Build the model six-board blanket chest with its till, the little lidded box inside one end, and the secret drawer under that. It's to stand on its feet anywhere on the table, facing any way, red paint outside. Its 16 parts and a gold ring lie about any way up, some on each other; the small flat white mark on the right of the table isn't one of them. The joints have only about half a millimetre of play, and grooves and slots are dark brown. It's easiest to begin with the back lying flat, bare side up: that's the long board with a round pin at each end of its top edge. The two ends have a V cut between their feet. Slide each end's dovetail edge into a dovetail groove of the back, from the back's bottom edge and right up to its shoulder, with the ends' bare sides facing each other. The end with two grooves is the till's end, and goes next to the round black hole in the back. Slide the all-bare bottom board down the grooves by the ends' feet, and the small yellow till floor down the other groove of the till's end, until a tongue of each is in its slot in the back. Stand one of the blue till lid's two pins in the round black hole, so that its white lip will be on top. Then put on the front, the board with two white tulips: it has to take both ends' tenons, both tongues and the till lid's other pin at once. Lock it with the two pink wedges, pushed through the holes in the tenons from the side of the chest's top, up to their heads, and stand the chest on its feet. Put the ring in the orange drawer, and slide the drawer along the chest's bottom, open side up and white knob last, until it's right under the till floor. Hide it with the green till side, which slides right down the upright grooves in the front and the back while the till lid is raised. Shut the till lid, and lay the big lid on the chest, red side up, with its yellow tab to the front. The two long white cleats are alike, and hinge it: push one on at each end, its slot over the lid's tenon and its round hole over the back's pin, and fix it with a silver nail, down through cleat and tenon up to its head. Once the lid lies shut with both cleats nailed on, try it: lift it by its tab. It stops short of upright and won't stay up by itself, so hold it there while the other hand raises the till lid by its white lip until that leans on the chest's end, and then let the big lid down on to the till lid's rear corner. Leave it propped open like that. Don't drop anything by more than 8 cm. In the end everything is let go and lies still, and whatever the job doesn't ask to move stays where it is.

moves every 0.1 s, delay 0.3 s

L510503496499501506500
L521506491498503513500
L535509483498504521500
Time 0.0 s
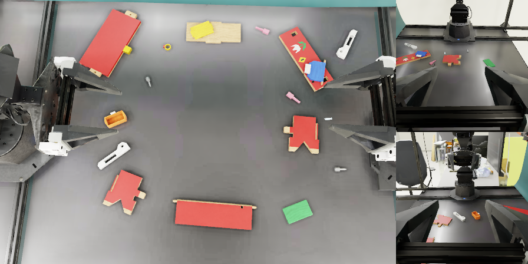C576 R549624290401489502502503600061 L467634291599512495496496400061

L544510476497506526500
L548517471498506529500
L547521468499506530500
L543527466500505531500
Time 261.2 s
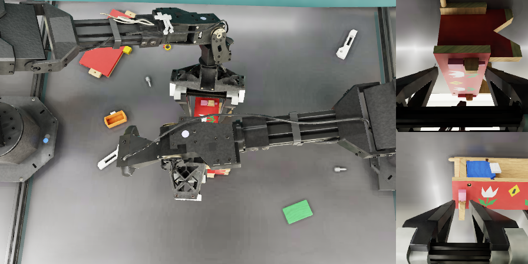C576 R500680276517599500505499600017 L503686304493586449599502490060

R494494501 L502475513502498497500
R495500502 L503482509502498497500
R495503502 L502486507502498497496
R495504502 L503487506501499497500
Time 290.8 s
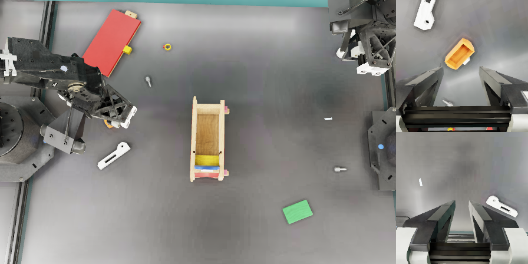C576 R575668333479598500502500600017 L448688307498600499406498534046

L506491504500447497500
L506492504500447497500
L506492505501447497500
L506492505500447497500
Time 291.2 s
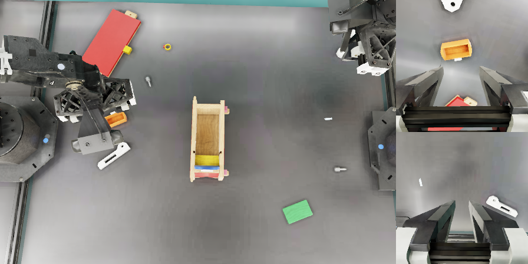C576 R575668333479598500502500600017 L448686307498600500406498467046

L507495505501447497500
L507498505501446496500
L508506506501447496500
L506513505500448497500
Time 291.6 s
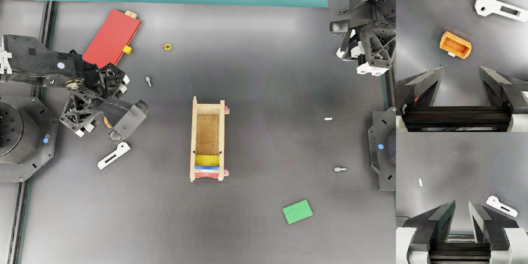C576 R575668333479598500502500600017 L447686307497600499447498415046

L503519504500454498500
L502521504500460499500
L502521504500476499500
L502519504500488499500
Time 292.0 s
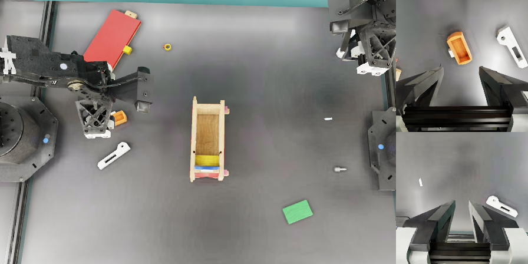C576 R575668333479598500502500600017 L449688307499600500503500400046

L501513504500495499500
L502505504501497499500
L502501504
L502500504
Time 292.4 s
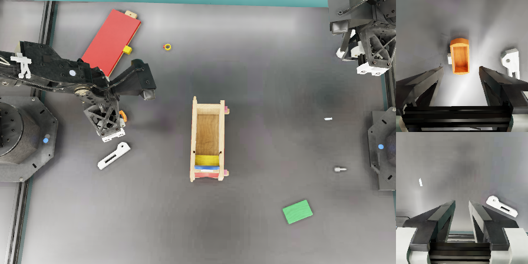C576 R575668333479598500502500600017 L448695307499600499537500407046

L502500504
L502500503
L501500503
L501500503
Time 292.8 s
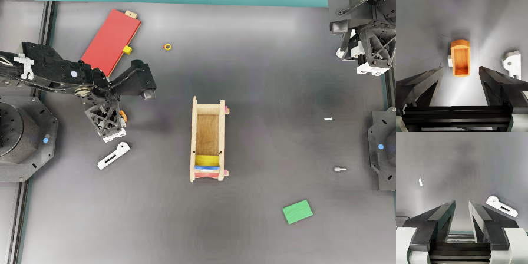C576 R575668333479598500502500600017 L448696307499600500538500407046

L501500502
hold
hold
hold
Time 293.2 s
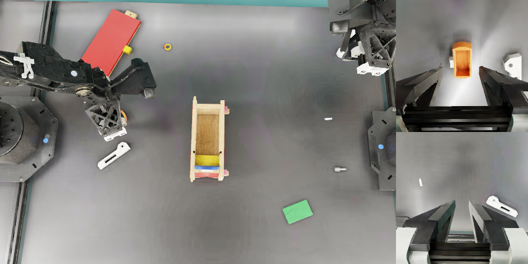C576 R575668333479598500502500600017 L449696308500600500539500408046

hold
L500502500
L501505501
L500505501
L499507501
L498508500
L498507500
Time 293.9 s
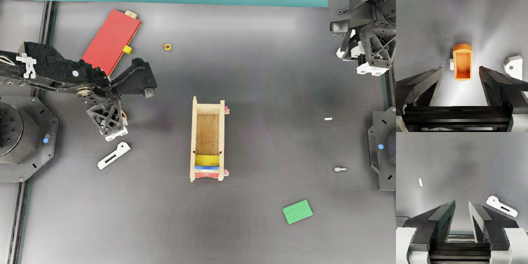C576 R575668333479598500502500600017 L449697308500600500539500408046

L498507499
L498508499
L498507499
L498504499
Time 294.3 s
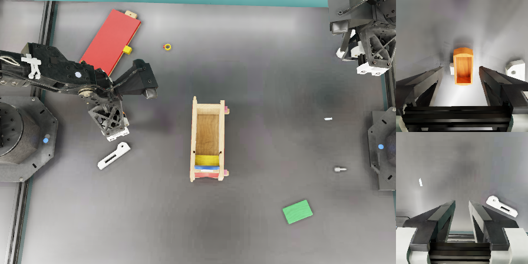C576 R575668333479598500502500600017 L450699309500600500539500408046

L497502499
L498501499
L498501499
L499500499499500500460
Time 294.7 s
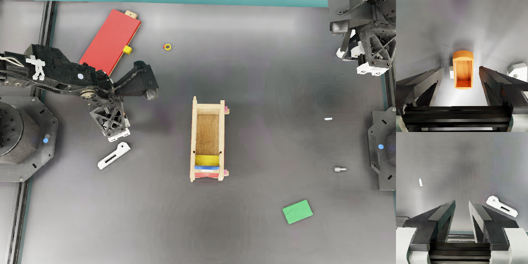C576 R575668333479598500502500600017 L450701309500600500539500408046

L499500499499500500460
L499500499499500500468
L499500500500500500472
L499500500500500500472
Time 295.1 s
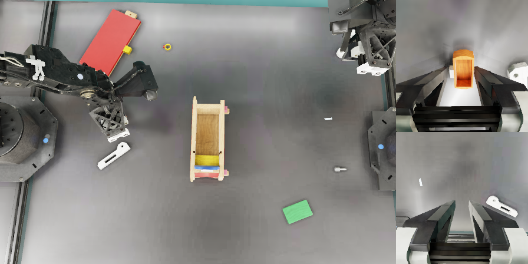C576 R575668333479598500502500600017 L449701309500600500539500408031

L499500500500500500472
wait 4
L503490500
L507480500
L522470501500503500490
L537464502500506500490
L550457501500509500490
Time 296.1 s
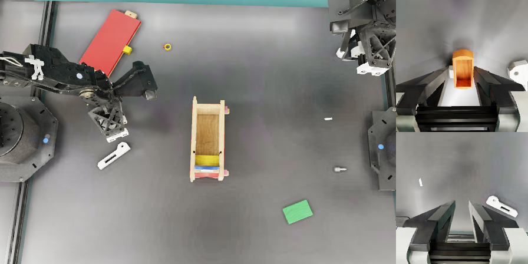C576 R575668333479598500502500600017 L448700308499600499539500408029

L555453498500510501490
L557447494500511501490
L555443492500511501490
L557450488500513502490
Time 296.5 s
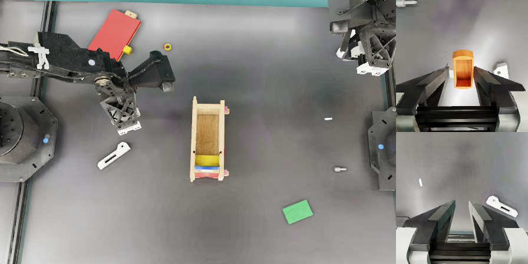C576 R575668333479598500502500600017 L460688310497600499534500406029

L557458484500514502490
L561478479499515502490
L564493475499517502490
L557506475500515502490
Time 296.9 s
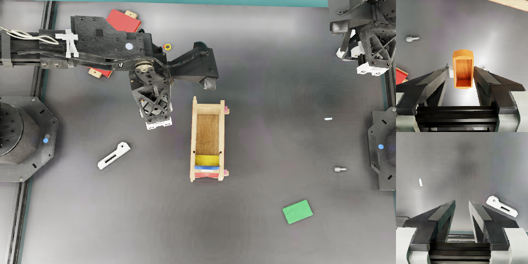C576 R575668333479598500502500600017 L479672307494600499521500402029

L548509476500513501490
L530510483500508500490
L516510490500504498490
L508503495500502497490
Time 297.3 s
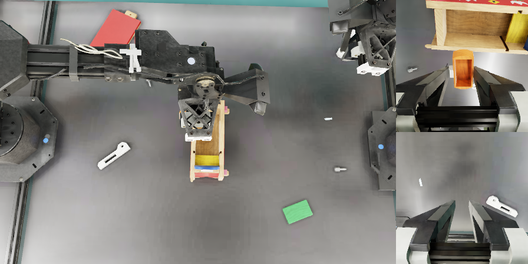C576 R575668333479598500502500600017 L498672301489599499503500400029

L506497496
L503496496
L503495496
L503495496
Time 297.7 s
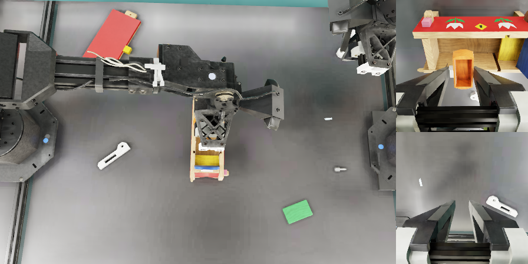C576 R575668333479598500502500600017 L503676298489599500498500400029

L502496496
L503495496
L503495497
L502496498
L501496500
L501497500
L501497500
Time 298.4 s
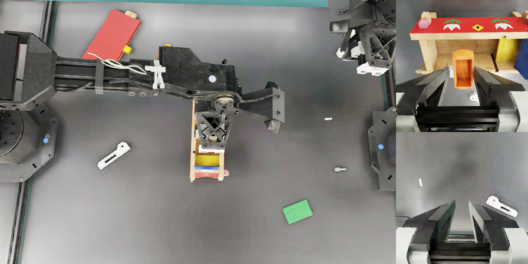C576 R575668333479598500502500600017 L503676297489599500497500400029

L501497500
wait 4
L500502500
L501504499500500501490
L501506499
L501509499
L500513499
L500512499
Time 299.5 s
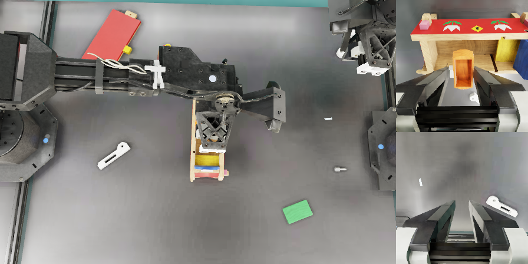C576 R575668333479598500502500600017 L504676297490599500497500400029

L499513499
L498515500
L498515500500500503490
L498514500500500503490
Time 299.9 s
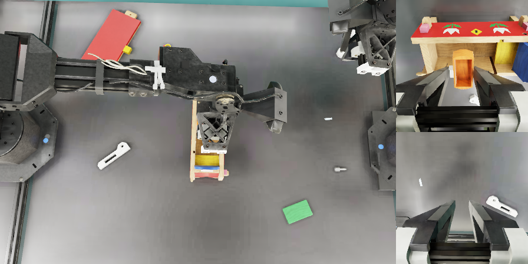C576 R575668333479598500502500600017 L505676297491600500497500400029

L499513500500500503490
L500513500
L499512500500499501490
L500512500500500499490
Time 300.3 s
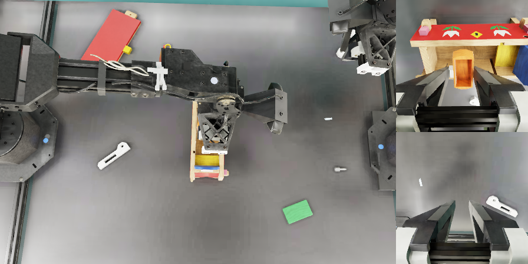C576 R575668333479598500502500600017 L505677297491600500497500400029

L499513500500500496490
L496513500500499495490
L495514500499499495490
L495516500499500497490
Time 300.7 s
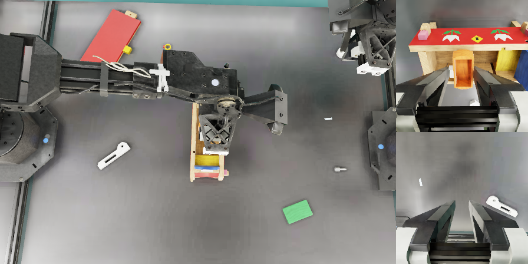C576 R575668333479598500502500600017 L506679297493600500497500400029

L494518500
L494521500
L493522500500499504490
L500500500500500500490
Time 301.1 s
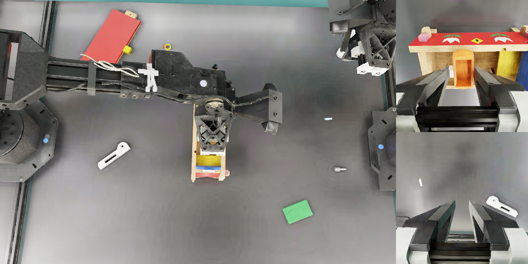C576 R575668333479598500502500600017 L507680297502600500497500400029

L500500500
L499502500
L501502500
L500503500
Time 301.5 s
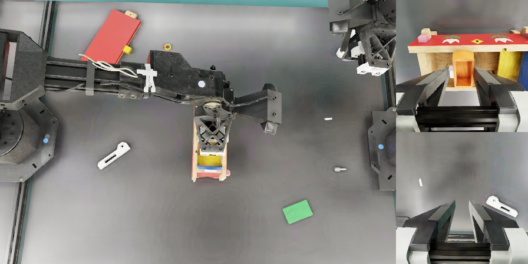C576 R575668333479598500502500600017 L507681297503600500496500400029

L500503500
L500503500
L499498500500499504490
L497492501499499507490
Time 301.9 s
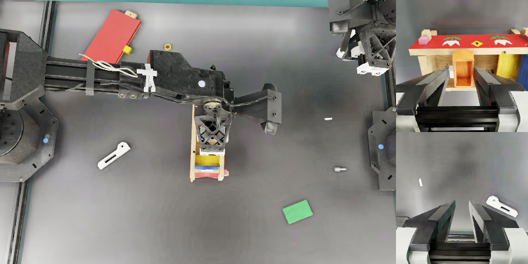C576 R575668333479598500502500600017 L507680297503600500496500400029

L494491501499499511490
L491493500500499513490
L493501501500499509490
L496508500500500505490
L499512501
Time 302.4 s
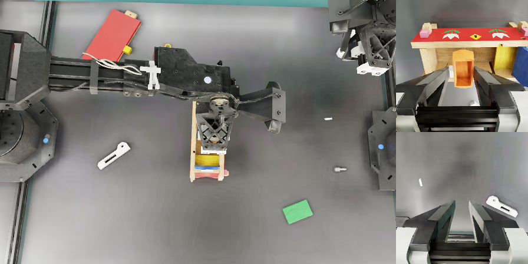C576 R575668333479598500502500600017 L506676297495600500496499400029

L499512501
L499511501
L498509501
L497509501
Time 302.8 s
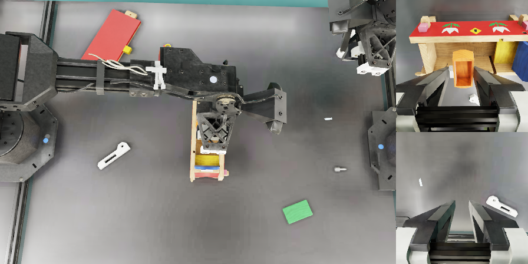C576 R575668333479598500502500600017 L505676297490600500496499400029

L497509501
L497508501
L497507501
L498504501
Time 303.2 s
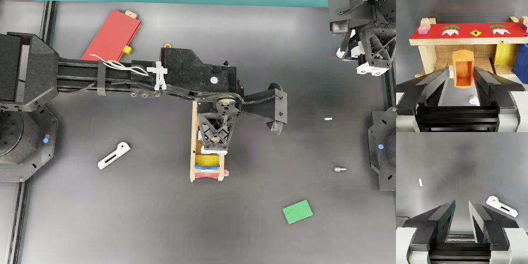C576 R575668333479598500502500600017 L505677297491600500496499400029

L499502501
hold
hold
hold
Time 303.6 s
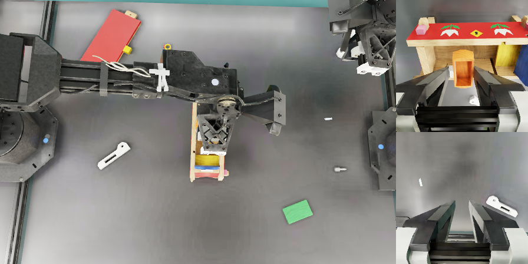C576 R575668333479598500502500600017 L504679297489599500496499400029

L499503500500500504490
L500505500500500507490
L502504501500500508490
L502504501500500508490
L503503501500500505490
L504502501
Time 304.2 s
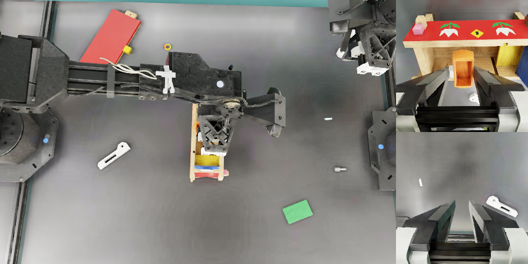C576 R575668333479598500502500600017 L504680297484599500496499400029

L505502501
L506503500
L505505500500500497490
L504506500500500495490
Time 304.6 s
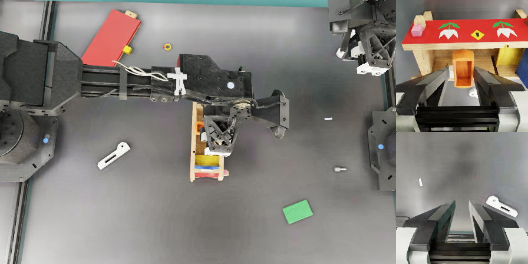C576 R575668333479598500502500600017 L504681297477597500496499400029

L502508500500500493490
L500503501500500491490
L501498500500500491490
L501495501500500493490
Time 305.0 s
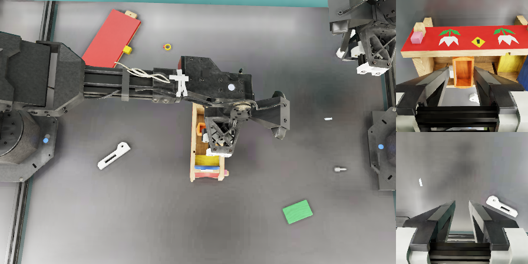C576 R575668333479598500502500600017 L505683297479598500496499400029

L501494501500500496490
L501494500500500497490
L501495500500500497490
L501496501500500497490
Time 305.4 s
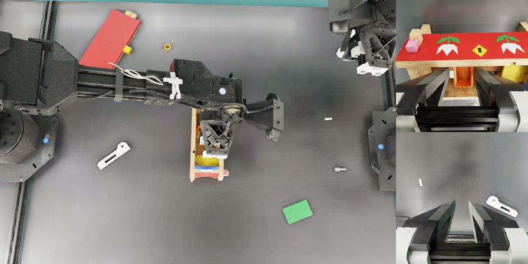C576 R575668333479598500502500600017 L505688297484599500496499400029

L501497500
L502498501
L501497500
L502499500
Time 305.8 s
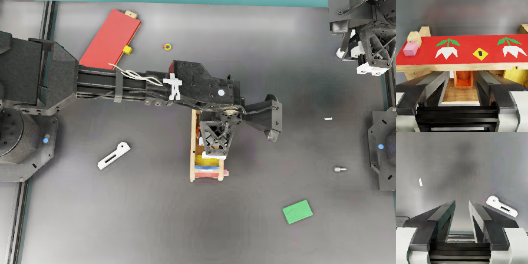C576 R575668333479598500502500600017 L504689297485599500496499400029

L501501500
L501502501
L501504500
L500500500
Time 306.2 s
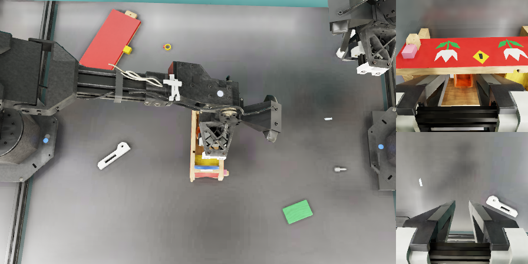C576 R575668333479598500502500600017 L505691297486599500496499400029

L500500500
hold
hold
L501500500500500500514
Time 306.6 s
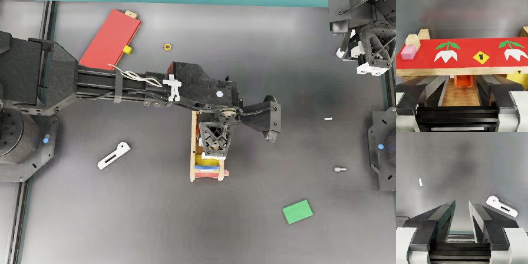C576 R575668333479598500502500600017 L505691297487599500496499400029

L500500501500500500510
L500500500500500500507
hold
hold
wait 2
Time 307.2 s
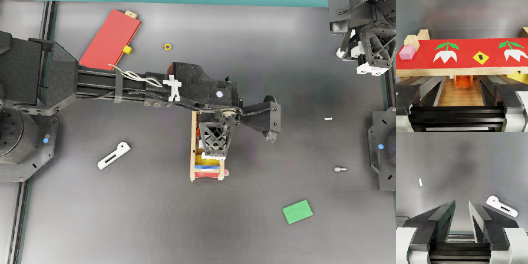C576 R575668333479598500502500600017 L504691297487599500496499400038

hold
L501496500
L501493501
L502489501
L504484500
L506477499
L507472499
L506468505
L506466509500500497500
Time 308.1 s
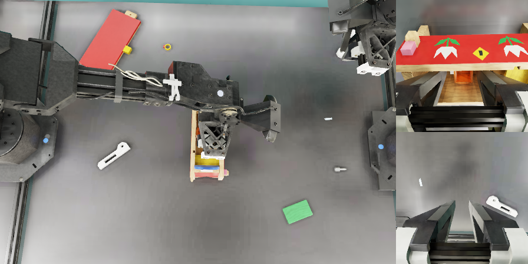C576 R575668333479598500502500600017 L504690297484599500496499400038

L504463517500500496500
L503461526499499495500
L499464536499498494500
L497467542499498493500
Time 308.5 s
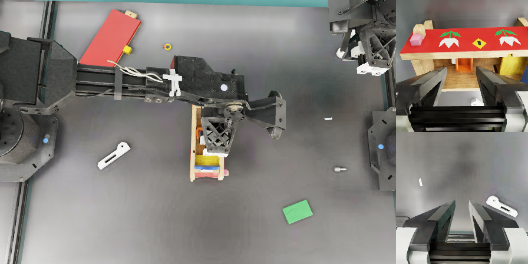C576 R575668333479598500502500600017 L505683298483599500495499400038

L490473555500498493500
L483477565500497493500
L475491572500497493500
L470502575500497493500
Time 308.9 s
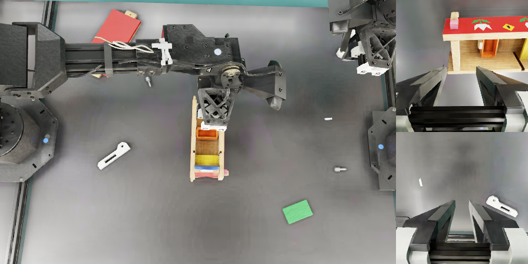C576 R575668333479598500502500600017 L504675310487599499496498400038

L466515570501497493500
L463523564502497494500
L467532551502498495500
L471537540502498495500
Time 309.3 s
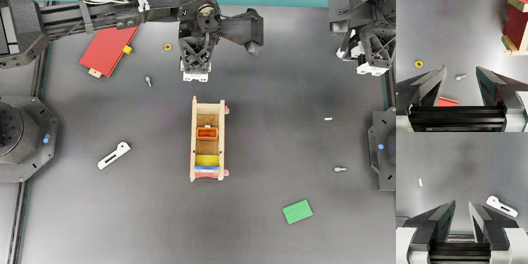C576 R575668333479598500502500600017 L495676335493600498498497400038

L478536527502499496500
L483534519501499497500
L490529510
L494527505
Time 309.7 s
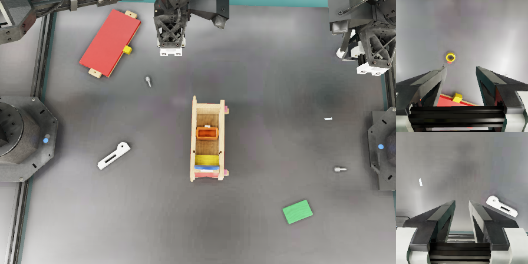C576 R575668333479598500502500600017 L483689352498600499500499400038

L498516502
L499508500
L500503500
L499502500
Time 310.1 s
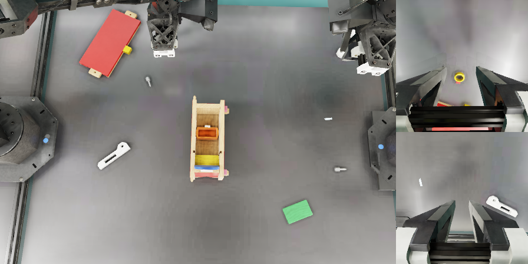C576 R575668333479598500502500600017 L480698356500600500501500400038

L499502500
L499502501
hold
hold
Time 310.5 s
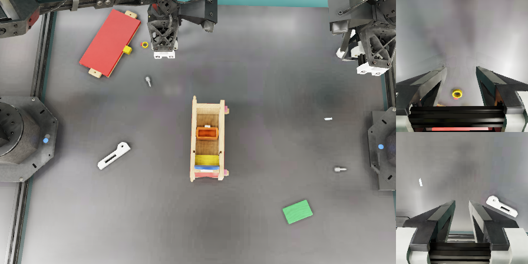C576 R575668333479598500502500600017 L480699356500600500501500400038

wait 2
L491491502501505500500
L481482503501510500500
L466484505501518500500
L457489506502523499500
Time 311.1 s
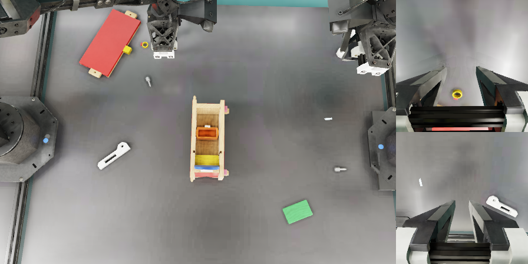C576 R575668333479598500502500600017 L479700356500600499500499400038

L468502505502516499500
L483508503502507498500
L495505500501503498500
hold
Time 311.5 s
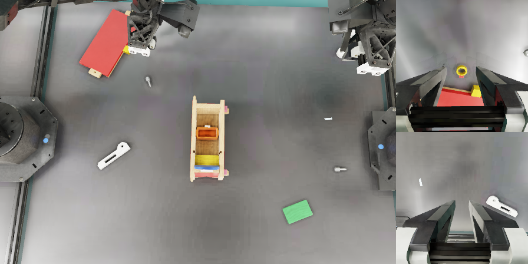C576 R575668333479598500502500600017 L469698357498600499480498402038

L501497499
L501497500
L500496500
L500497500
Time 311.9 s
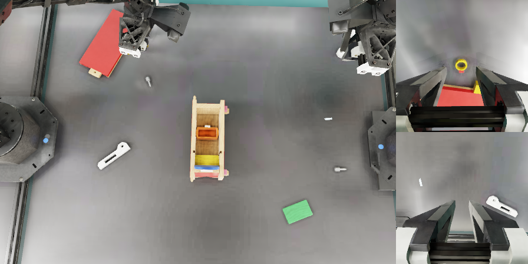C576 R575668333479598500502500600017 L465700358500600499473499404038

L501496501
L501497500
hold
hold
hold
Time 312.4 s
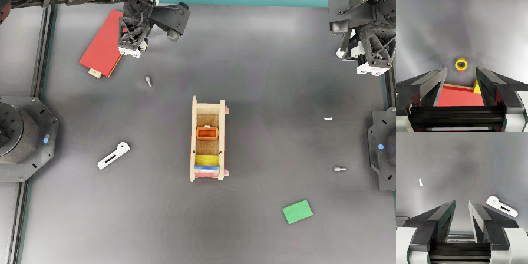C576 R575668333479598500502500600017 L465700358500600500473500404038

hold
L500503500
L500506500
L500507499500500501500
L500510499
L499513499
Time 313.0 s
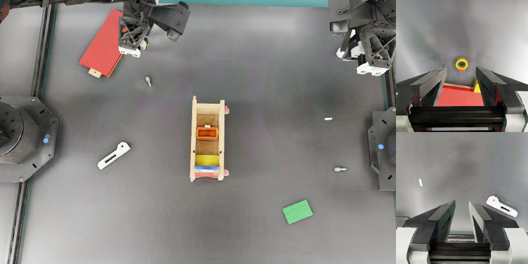C576 R575668333479598500502500600017 L465700358501600500473500404038

L499513498
L498512498
L498509497
L498508497
